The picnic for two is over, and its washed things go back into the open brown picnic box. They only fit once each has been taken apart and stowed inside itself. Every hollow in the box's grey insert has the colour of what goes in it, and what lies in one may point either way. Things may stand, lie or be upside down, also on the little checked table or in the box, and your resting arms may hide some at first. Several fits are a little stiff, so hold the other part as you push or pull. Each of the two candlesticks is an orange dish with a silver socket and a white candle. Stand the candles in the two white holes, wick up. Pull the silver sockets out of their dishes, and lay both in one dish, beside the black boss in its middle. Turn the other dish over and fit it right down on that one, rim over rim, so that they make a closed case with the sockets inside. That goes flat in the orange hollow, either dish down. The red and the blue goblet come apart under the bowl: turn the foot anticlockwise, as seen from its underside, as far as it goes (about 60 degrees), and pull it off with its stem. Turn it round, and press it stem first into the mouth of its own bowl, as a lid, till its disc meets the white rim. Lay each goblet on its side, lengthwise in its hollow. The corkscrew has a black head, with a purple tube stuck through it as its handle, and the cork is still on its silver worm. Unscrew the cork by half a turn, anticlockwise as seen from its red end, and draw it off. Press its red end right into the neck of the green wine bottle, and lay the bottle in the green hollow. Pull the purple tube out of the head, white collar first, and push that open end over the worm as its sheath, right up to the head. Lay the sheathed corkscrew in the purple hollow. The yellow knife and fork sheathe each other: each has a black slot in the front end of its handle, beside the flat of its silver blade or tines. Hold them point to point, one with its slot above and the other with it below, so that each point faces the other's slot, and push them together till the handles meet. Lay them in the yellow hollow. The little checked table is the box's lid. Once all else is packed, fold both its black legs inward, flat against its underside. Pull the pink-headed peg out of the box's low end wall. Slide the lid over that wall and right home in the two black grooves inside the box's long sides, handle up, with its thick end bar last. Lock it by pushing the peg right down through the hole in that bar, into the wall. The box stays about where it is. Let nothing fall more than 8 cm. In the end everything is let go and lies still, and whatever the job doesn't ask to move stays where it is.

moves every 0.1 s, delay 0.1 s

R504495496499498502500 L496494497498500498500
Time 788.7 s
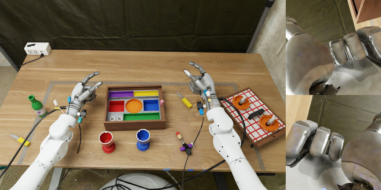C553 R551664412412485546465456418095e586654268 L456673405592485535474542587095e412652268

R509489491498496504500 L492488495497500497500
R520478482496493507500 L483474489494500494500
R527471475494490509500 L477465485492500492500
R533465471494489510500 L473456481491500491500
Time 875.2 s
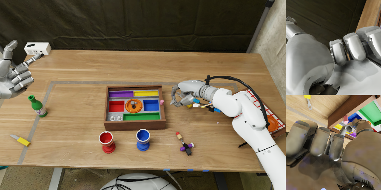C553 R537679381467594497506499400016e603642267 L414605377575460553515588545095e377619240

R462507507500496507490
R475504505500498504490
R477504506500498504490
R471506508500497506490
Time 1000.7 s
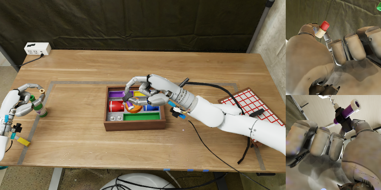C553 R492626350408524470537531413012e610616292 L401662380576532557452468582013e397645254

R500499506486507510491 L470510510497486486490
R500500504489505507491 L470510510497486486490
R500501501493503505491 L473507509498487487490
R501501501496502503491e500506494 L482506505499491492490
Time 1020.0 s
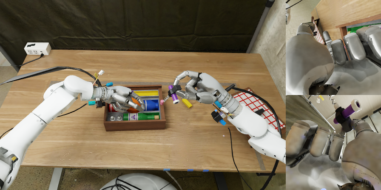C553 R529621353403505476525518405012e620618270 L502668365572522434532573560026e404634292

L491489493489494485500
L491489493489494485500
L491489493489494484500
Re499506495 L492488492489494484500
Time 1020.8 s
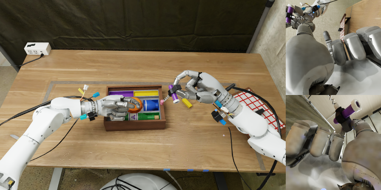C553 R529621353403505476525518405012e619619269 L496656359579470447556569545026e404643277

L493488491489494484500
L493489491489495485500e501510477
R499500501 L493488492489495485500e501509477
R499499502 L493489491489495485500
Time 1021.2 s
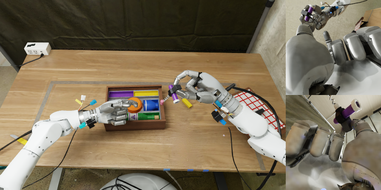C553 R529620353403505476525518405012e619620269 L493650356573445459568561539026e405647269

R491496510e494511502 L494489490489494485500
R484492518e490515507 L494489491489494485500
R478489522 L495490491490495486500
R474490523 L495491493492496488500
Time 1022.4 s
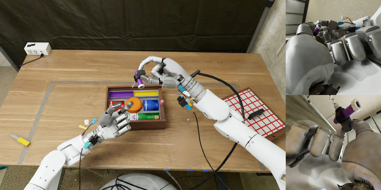C553 R500618365403506476524519405012e606633280 L488639350543410490586537535026e412655248

R485511481
R489512482
R492510486
R494508489
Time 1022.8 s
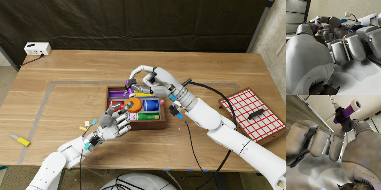C553 R494622358403505476525519405012e605636278 L488638350542410492586537536026e413655246

R495506493
R497506494
R498505494
R498505492
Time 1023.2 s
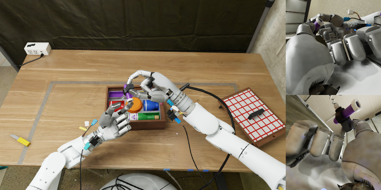C553 R492624355403505476525519405012e605637276 L488638350542410492586537536026e413655246

R499505493
R499505493
R499504494
R500502497
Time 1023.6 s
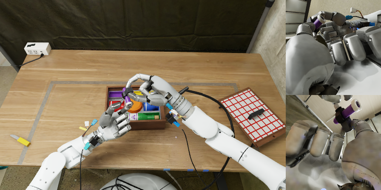C553 R492625353403505476525518405012e605637275 L488638350542410492586537536026e413655246

hold
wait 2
L503492497
L507484495500499501500
L507483495
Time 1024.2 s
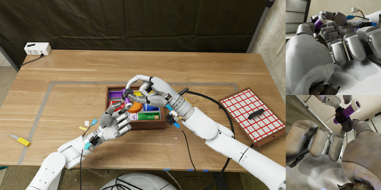C553 R492626353403505476525518405012e606637274 L489636350543410493585537536026e413655246

L505487496
L503494498
L501498499
L500501500500501500473
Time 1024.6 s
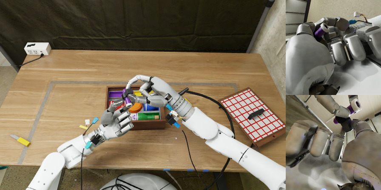C553 R492626352403505476525518405012e606637274 L490632348543410492585538537026e413655244

L500501500500501500473
L500500501500500500493
L500500501500500500493
L500500500500500500493
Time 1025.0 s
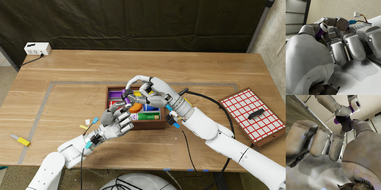C553 R491626352403505476525518405012e606637274 L491632348543410492585537536011e413655244

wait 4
L501501496
L503502492
L506505482
L509507474
L510508470
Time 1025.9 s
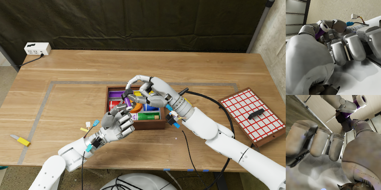C553 R492625352403505476525518405012e606637274 L492633345543410492585538537011e413655241

L510508470
R499501498 L507506477501500500493
R498501498 L504504482503499501493
R498501498 L500501490507498502493
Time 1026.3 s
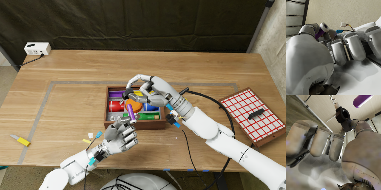C553 R492625353403505476524518405012e606637274 L495636335544411491585538537011e413654233

R499501498 L498500495510497502493
L497499498514495503493
L497498499517494503493
L497497498518494503493
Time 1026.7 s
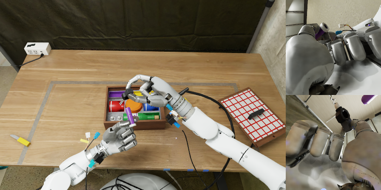C553 R492625353403505476524518405012e606637274 L494636333548415479581534548011e414654233

L497498499517494503493
L498497499517494504493
L499497499518494504493
L499496499518494503493
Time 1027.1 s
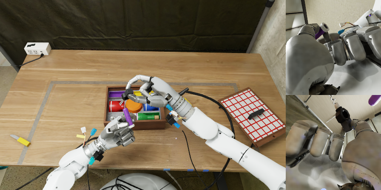C553 R492626352403505476525518405012e606637274 L493636332556426463574525562011e417656236

R500500501 L499496499518494503493
R501503508497501498491 L500496499518494504493
R501507515494501497491 L500496499518494504493
R503512524489502496491 L500495499518494504493
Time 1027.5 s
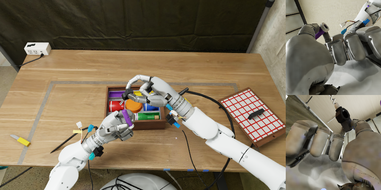C553 R492627354403506476524515404012e606637275 L493635330563440451568512573011e419658240

R504517530485502496491 L500495499517495503493
R504512521490502497491 L500496500511497502493
R504514519489501497491 L500497500512496502493
R505520523484501496491 L501497498516495503493
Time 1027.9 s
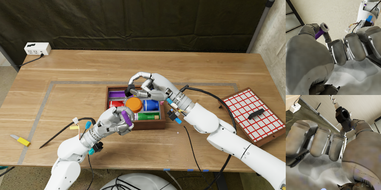C553 R493633363403506477522497403012e607635276 L493634329569454444563500578011e422658244

R504515517489501497491 L500496500511496502493
R504513514489500498491 L501496501511496502493
R504520516484499498491 L502497499515495504493
R505525516481499497491 L502495499518494504493e499499514
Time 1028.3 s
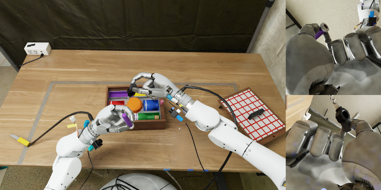C553 R494640369403505476522477405012e607633278 L493633328574468441558488580011e423659247

R505523513481498498491 L502494499518493503493e497499514
R505520508482497500491 L504495498518494504493
R504519505482497500491 L504495497518495505493
R503517501481496501491 L504494498519494504493
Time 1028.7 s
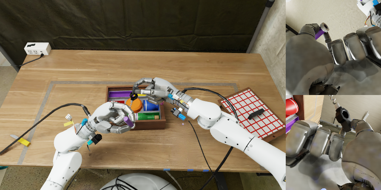C553 R496650373404500472525452416012e608631280 L494632327581487442553471580011e423659252

R502515499481496502491 L504494498519494504493
R502512497482496503491 L504494498518494503493
R501510494482495503491 L504493498518494503493
R500507491482494504491 L505493498518494504493e499498511
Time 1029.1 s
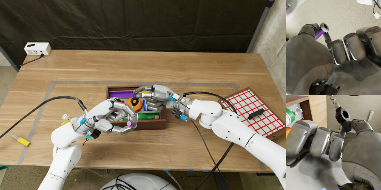C553 R496656371406488468531432434012e608630282 L496630326585507448549454574011e425659256

R500504491482495505491 L505492499519493504493e499498510
R500500490483495506491 L505493497519494504493
R499498488483494507491 L505492497519494503493
R499494488483493508491 L506491498519494503493
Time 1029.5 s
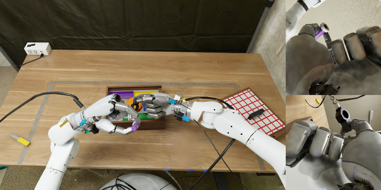C553 R497658366410472465541421456012e608629283 L498629324588525460547439564011e426658259

R498492487484493508491 L506490498519494503493
R499488488484494508491 L507489498519494503493
R500486487484494509491 L507489498519493503493
R501483488485493510491e496504502 L507489497518494502493
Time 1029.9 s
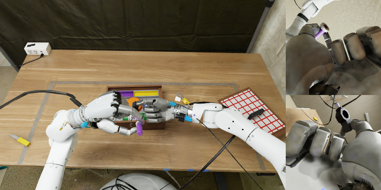C553 R496654360418454466554418480012e607629285 L501627323589539475546427550011e430659262

R501482488485493511491e495504503 L508489497517494502493
R503478490485494512491 L507492500513495502493
R504479490485493511491 L506493501510496501493
R505477492487494511491 L503497503506498501493
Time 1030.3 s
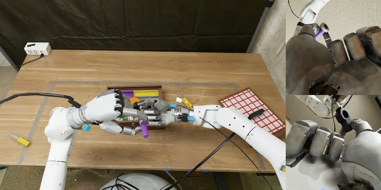C553 R497647355430435471567426503012e606629285 L504625322588546490546420538011e435659262

R505477495489495510491 L502497503503499500493
R504483496492496508491 L501499504
R504487498493496506491 L501500502
R504488498494497506491
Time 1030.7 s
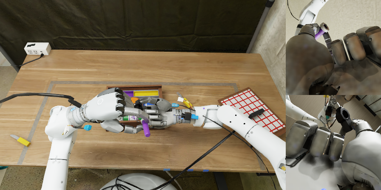C553 R499640352440423477575436518012e605629287 L505624323588547493546418535011e436659264

R503489499495498505491
R502491499496498504491
R502492499496498504491
R502493500498498503491
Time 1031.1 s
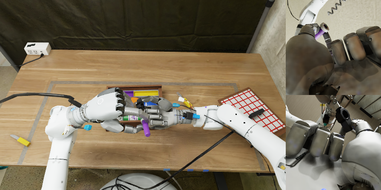C553 R501636351446418480578442525012e605630287 L505624323588547493546418535011e436659264

R502494499498498503491
R502493500497498503491
R502493500497499503491
R501495500
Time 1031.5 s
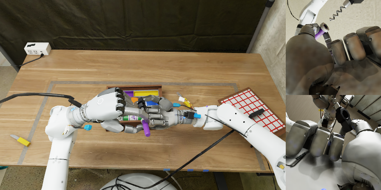C553 R502634351450416482579446529012e604630288 L505624323588547493546418535011e436659264

R500497500
hold
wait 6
L499500503499501500493
L499499505499503499493
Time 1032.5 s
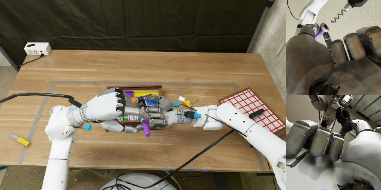C553 R502633351451415483580448529012e604630288 L505624323588546493546418535011e436659264

L500500507498503499493
L501501507498503499493
L500501504
L500501503
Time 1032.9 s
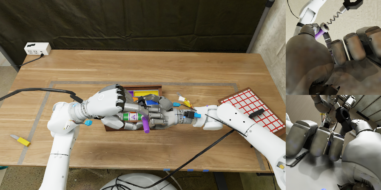C553 R502633351451415483580448529012e604630288 L505624326589545489546419536011e435658268

L499501502
L499501503
L499501503
L499501504
